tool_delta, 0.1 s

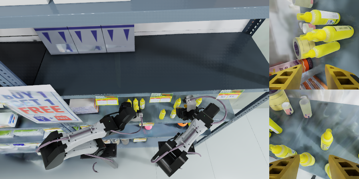R 268 843 392, -33 60 73, 93 9 35, 44. L -47 851 397, 20 57 80, -4 82 -57, 35. Camera 984, -1 85 52, 100 1 0

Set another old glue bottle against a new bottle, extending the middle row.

R503523483501508487501 L531502503495516484501
